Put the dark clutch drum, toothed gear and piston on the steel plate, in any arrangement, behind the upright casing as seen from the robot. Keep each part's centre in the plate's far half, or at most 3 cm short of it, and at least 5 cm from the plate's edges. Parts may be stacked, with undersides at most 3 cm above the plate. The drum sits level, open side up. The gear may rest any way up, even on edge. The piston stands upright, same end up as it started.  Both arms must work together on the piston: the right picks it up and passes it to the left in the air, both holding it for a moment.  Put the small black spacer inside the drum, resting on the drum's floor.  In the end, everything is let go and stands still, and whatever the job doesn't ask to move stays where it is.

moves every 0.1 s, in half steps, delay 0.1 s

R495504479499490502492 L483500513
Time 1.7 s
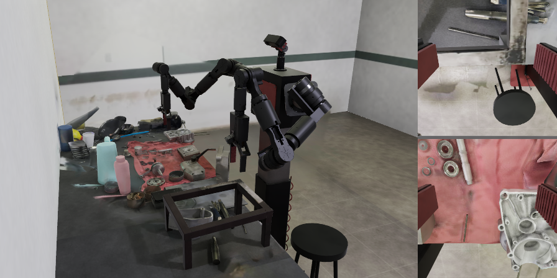C520 R441676788501600499467501594087e474644828 L534650585499600499467501594086e571623559

R487506459499480504492 L467502526499500504500
R479512428495466507481 L440500546498500506500e477466500
R473516407495456509486e481476489 L423500559498502506500e464456504
R468518390495448509475e476470483 L411500563497500508500
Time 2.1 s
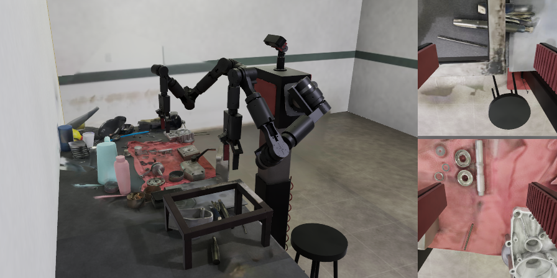C520 R438679775498600496447503585064e473642825 L523650594497600498466501594086e564619563

R466520385494442511485 L401500572497500509500
R467520381492444510476 L399498578497502509500
R468520379492444510486 L399498578497502508500e434476557
R472522402495456509483 L399500578499500508500e440474559
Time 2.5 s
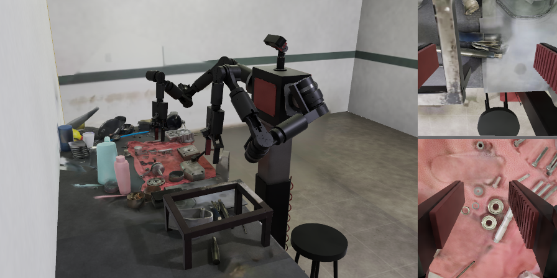C520 R431684751495599488416502554032e470638819 L503650608491599495465501594086e551613572

R476524425497468508493 L399500578499500508500
R485530458499484504500 L410500571497502508500
R492532482 L421500563497502508500
R496520499 L445500546
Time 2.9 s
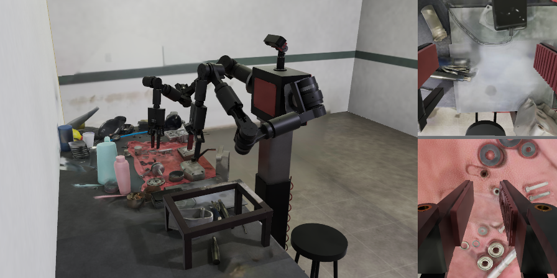C520 R429689740494599485409501542025e469637814 L484649622485599494465500594086e541609583

R497506501 L465500532
R496498500 L484502515
R496498500 L496502505
R495498502
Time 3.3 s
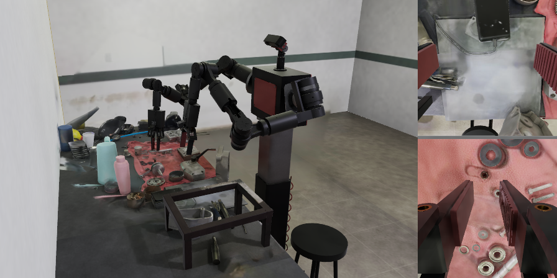C520 R429690740494599485409501542025e470638814 L479649626484599494465500594086e538607587

R497498501
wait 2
R500518496
R500538489
R499548485
R501554485
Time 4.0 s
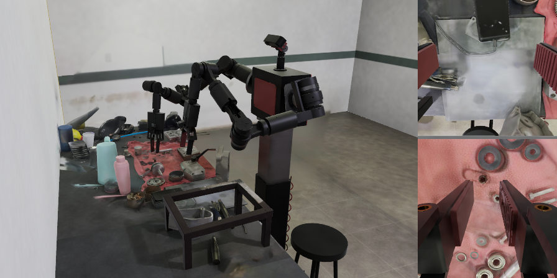C520 R428696738493599485409500542025e471639814 L479649626484599494466500594086e538607587

R500546489
R500538496
R499530497
R501526498
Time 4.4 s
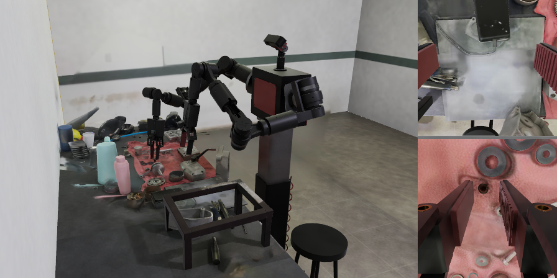C520 R428704737494599485409500542025e473642813 L479649626484599494466500594086e538607587

R501514498500500500481
R501504498500500500481
R501500498500500500489
hold
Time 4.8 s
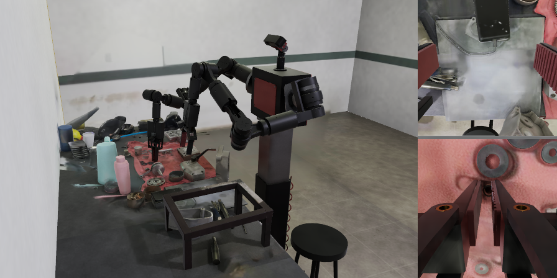C520 R428706737494599485409500542010e474642813 L479649626484599494466500594086e538607587

hold
hold
R503478497
R505456493
R529456457
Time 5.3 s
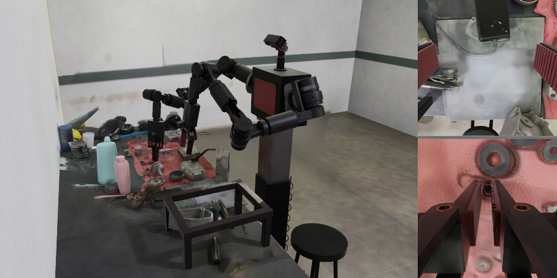C520 R429703736494599486409500542010e474642810 L479649626484599494466500594086e538607587

R551468425
R570474398
R575474389
R579474384
